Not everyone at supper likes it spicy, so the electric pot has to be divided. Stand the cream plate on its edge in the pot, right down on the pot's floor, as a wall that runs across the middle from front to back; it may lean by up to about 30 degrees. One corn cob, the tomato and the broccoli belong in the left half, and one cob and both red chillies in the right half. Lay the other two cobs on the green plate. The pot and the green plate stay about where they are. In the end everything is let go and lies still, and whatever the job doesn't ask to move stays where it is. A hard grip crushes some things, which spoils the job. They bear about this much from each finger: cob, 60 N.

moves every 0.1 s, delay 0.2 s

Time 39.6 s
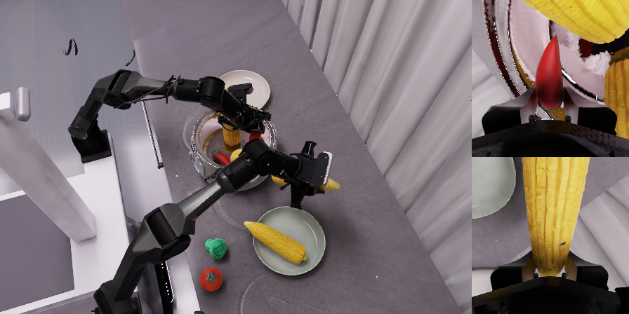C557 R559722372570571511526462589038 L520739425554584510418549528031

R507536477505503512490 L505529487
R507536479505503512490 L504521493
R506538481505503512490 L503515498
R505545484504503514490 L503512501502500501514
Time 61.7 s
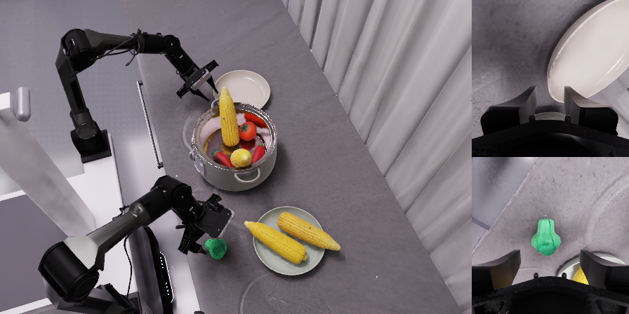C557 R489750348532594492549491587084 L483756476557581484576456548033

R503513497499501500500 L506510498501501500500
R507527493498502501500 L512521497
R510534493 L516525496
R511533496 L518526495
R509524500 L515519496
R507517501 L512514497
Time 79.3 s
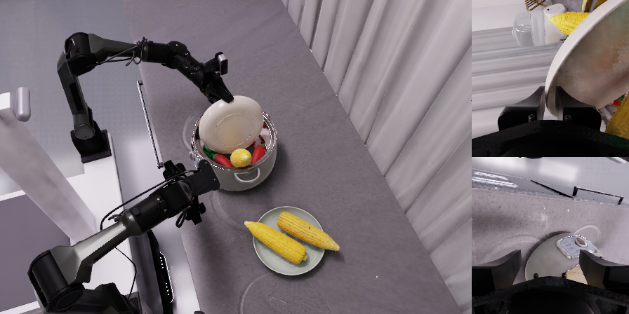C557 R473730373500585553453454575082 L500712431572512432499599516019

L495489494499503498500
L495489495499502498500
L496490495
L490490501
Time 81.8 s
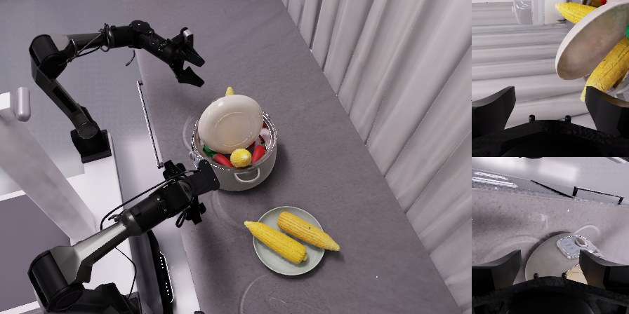C557 R473730373500585553453454575082 L479704449582513444492599512085

L501521504505500506500
L501521504504500507500
L501518503504500506500
L502514503502499504500
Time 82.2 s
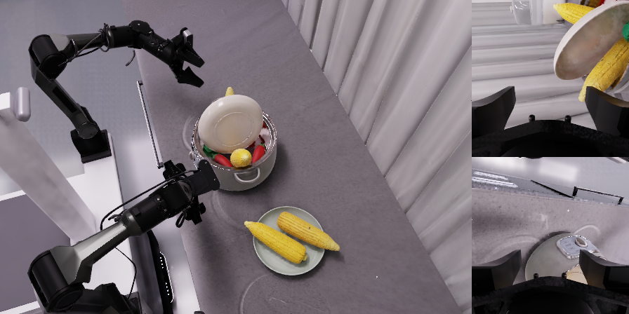C557 R473730373500585553453454575082 L479705450581515444491599513085

L502510503501499503500
L502506503
L502503502
hold
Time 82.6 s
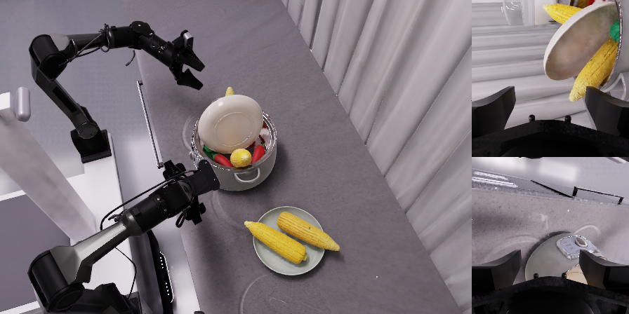C557 R473730373500585553453454575082 L479709450581520444487598516085

hold
hold
L500498500
hold
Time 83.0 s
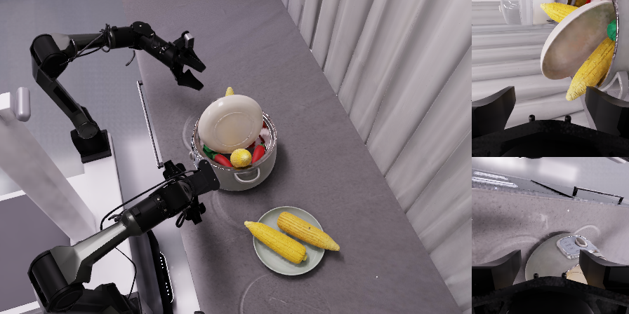C557 R473730373500585553453454575082 L479709450581520445486598516085

hold
hold
hold
hold
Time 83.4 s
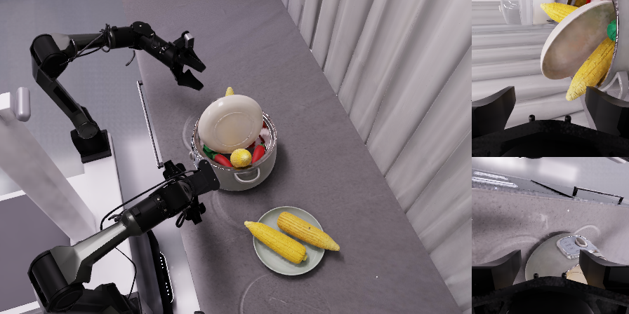C557 R473730373500585553453454575082 L479709450581520445486598516085

hold
hold
hold
hold
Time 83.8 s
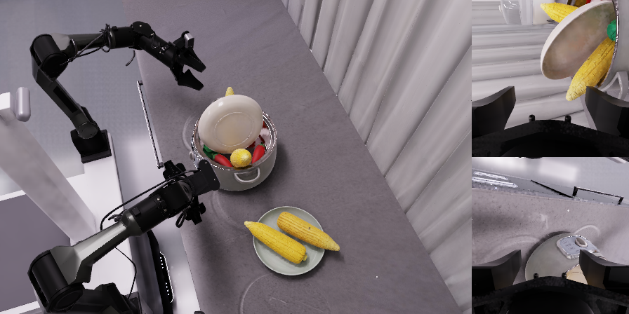C557 R473730373500585553453454575082 L479709450581520445486598516085

hold
hold
hold
hold
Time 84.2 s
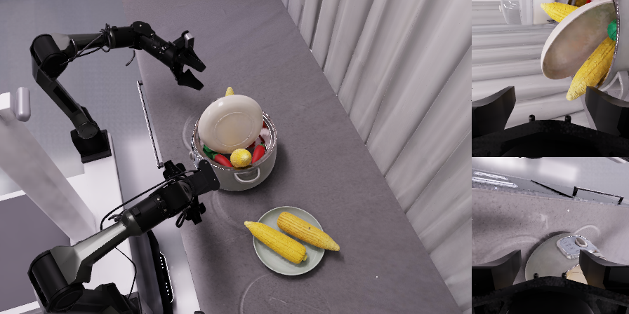C557 R473730373500585553453454575082 L479709450581520445486598516085

done
